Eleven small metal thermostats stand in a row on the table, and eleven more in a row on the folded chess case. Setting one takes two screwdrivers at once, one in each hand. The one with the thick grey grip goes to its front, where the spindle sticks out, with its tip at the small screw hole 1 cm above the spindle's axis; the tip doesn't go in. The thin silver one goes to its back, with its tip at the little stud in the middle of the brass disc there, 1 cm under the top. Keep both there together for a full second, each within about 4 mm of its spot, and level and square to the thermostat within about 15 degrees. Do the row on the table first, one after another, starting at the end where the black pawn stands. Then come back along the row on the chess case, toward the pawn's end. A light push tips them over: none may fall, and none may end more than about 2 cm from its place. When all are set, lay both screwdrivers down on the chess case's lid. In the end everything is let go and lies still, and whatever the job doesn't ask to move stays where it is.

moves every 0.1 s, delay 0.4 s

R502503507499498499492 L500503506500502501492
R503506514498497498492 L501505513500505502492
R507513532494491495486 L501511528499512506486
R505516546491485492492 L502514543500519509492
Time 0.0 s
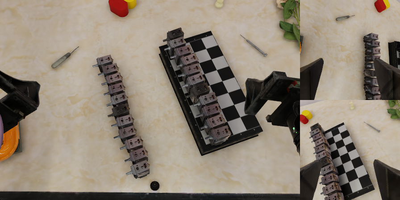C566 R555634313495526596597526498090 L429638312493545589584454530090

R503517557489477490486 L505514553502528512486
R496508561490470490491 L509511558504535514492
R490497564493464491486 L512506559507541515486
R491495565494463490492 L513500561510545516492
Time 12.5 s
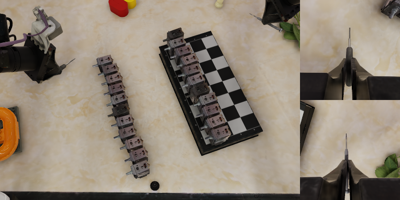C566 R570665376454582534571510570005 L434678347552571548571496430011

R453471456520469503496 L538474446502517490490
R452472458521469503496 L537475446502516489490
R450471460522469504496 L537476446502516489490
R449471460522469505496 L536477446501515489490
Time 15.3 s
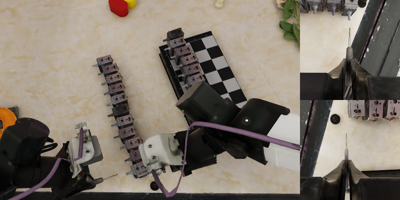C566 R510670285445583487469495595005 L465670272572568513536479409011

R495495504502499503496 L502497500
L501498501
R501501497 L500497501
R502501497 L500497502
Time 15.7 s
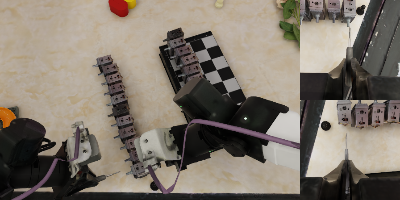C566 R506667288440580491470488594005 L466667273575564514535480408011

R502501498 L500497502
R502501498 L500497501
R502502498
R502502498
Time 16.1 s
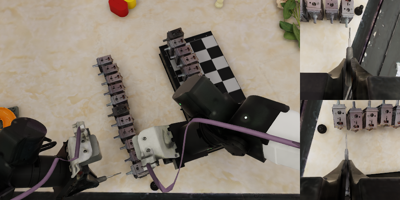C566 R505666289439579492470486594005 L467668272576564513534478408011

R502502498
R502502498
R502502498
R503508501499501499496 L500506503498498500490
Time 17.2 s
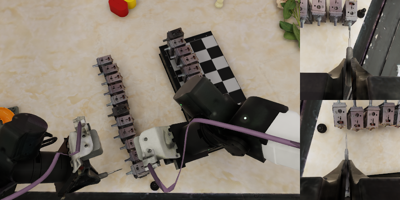C566 R505668289439579492470486594005 L467668275576564514536477410011

R500506504500504500496 L499509499497498499490
R501507503499504499496 L498509498497498499490
R502508502499503498496 L498510497496498500490
R503508501499503498496 L498510496497498500490
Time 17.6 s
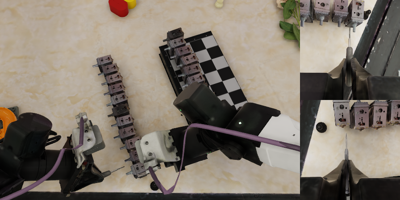C566 R505673289439579492470486594005 L468671276576563514539472412011

R503507501499503498496 L498509496497499500490
R503505501 L499506497
R501501503
R500500502
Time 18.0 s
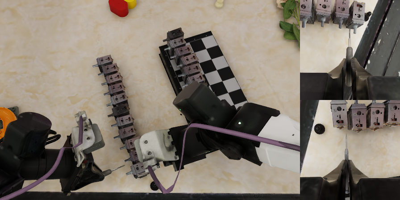C566 R505673290438578492471486595005 L468671276577562515540471413011

hold
hold
hold
hold
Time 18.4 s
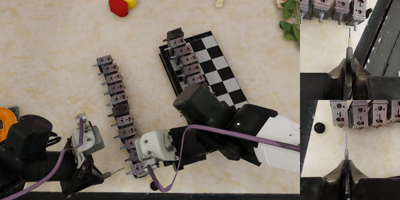C566 R506675290439579493473487595005 L468673275577563514541469414011

R498499498500498501496 L502500499502502501490
R496498495 L505500497504504502490
R495498493500497501496 L508500497506506502490
R495498492500496501496 L508500497508506503490
R495498492500496501496 L506501500508504503490
R495498492500496501496 L505501502508502503490
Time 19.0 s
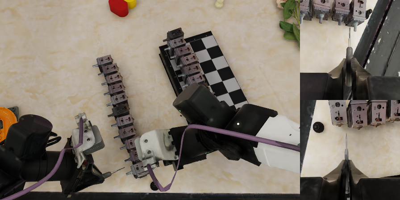C566 R506675290439579494473487595005 L468673275577562514540470414011

R495498493500497501496 L503502504506501503490
R496498494500497501496 L502501504505500503490
R496498495500497501496 L501501505504499503490
R497498496 L500500504504499502490
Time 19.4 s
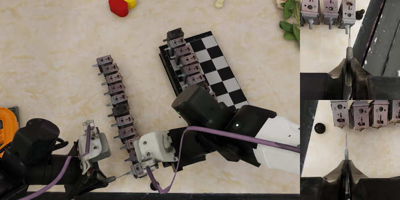C566 R505675289439579493472487595005 L471673273577563511534473410011

R497498496 L500500504503499502490
R497498496 L500499504503499501490
R497498496 L500500504503499502490
R498498497 L500499504
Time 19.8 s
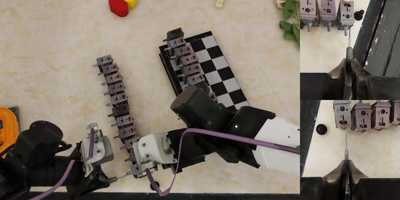C566 R505675288439579492471487595005 L472673273577563511533477408011

R498499498 L500499503
R499498499 L500498503
R499499499 L501498502
R499499499 L501498501
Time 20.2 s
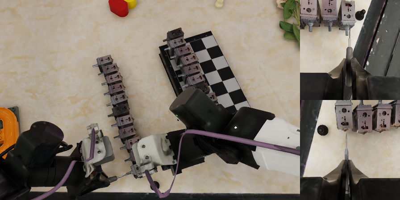C566 R504675288440579492470487595005 L471674273576564512533478408011

L501497501
L501497500
L501498500
L501498500
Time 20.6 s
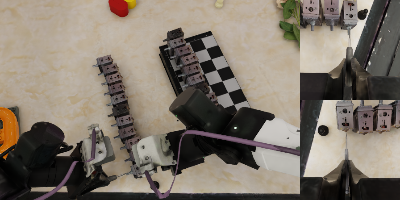C566 R504675288440579491470487595005 L471674274575565514534480408011

hold
L501498500
L501498500
L501498500
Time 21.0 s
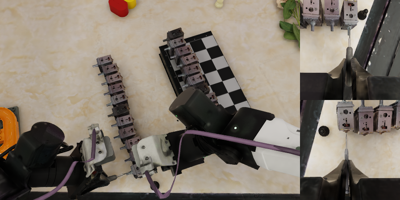C566 R504675287439579491469487594005 L471674274575564514534480408011

L501498500
L501498500
L501498500
L501498500
hold
hold
L500500500
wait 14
R505499503 L495496500498501500490
R510499505499499499496 L489493499497503501490
R510499513500500499496 L484493504496502501490
R509500519 L481498507495500501490
R503500524501503499496 L483506512494498501490
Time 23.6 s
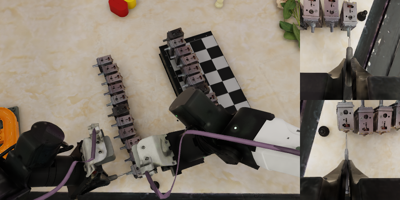C566 R504675287439579491469487594005 L472673274576564514534480408011

R496500526502503500496 L486511515494496501490
R493500521501503500496 L494511513497496500490
R493500519502503501496 L502510511500496499490
R495498515502502501496 L505505507502498499490
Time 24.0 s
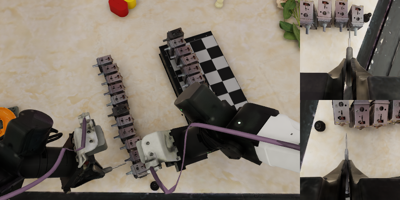C566 R506674291439579492470486594005 L468670278576563515536479409011

R496497513 L504504504
R497498511 L500508499
R497498510 L498510497
R497498510 L497510497
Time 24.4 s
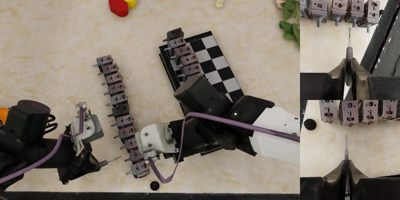C566 R506675294439579493471486595005 L466672283575565516541475412011

R497498510 L497511496498499502490
R498498509 L497511496498499502490
R499499505 L497510496
L497507497
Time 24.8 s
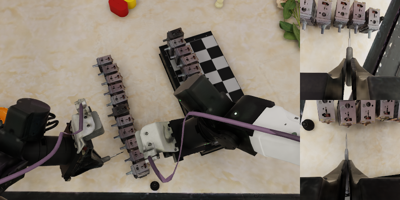C566 R505675295438579494471485595005 L467671284576563518540476412011

L499502499
hold
hold
hold
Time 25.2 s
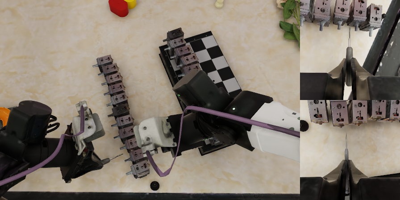C566 R504674297438578495472484595005 L467673283575564517541475412011

R499501498 L503499499502502500490
R498501496500499499496 L506499498503504501490
R497501495 L508499497504505501490
R497501494500498499496 L508499497505505501490
R496500493 L506499499505504501490
R496500493 L506499500504503501490
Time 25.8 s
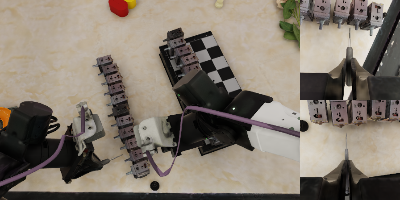C566 R504674297438578495472484595005 L467674283574565517541476412011

R497500494500498500496 L504499501504502501490
R499501495 L503499501503502501490
R499501496 L501499502
R499501496 L500499502
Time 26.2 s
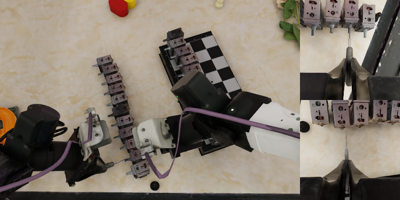C566 R504674296438578495471484594005 L470674281575565515536479409011

R499501496 L500499502
R499501496 L500499502
R500501496 L501499502
R500501497 L501499502
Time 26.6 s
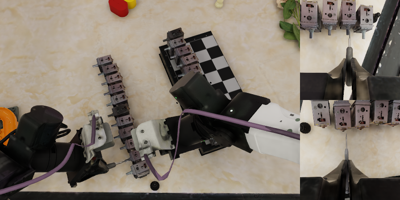C566 R503674296438578494470484594005 L470674281575565515534481408011

R501501498 L501498502
L501498501
L501498501
L501498501
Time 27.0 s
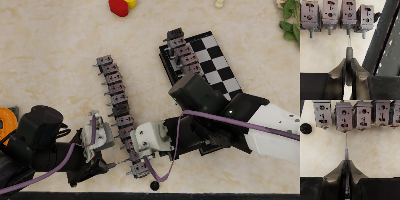C566 R503674295438578494470484594005 L470674281574565515535481408011

L501498501
L501498501
L501498501
L501498501
L500498501
L500498501
L500498501
hold
L500498500
L501498500
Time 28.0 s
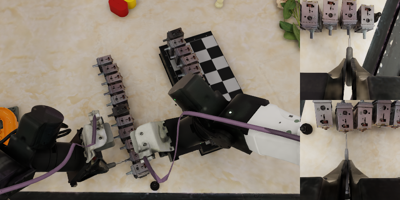C566 R503674295438578493469484594005 L470674281574565515534482408011

L501497501
L501497501501500499490
L501498501
L501498501
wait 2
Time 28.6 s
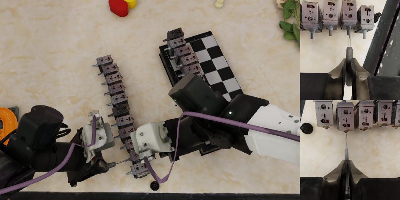C566 R503675295439579493469484594005 L470674281574565515534482408011

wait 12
R503500502499500499496 L493497499498501500490
R506500504 L487494498496503500490
R505500511 L482494502496502500490
R503500516500500499496 L479498504495500501490
R498500522501501500496 L481505507495498501490
R492499525502501501496 L484509510495496501490
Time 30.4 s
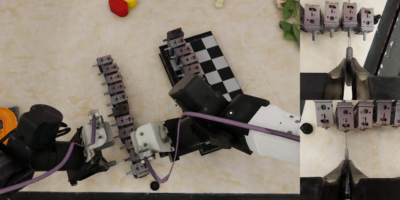C566 R503674295438578494469484594005 L470672282575564516534483407011

R489499521 L491510509497496501490
R489498518 L498509507498497500490
R490496514502500502496 L501505504
R491496512502500502496 L501504502
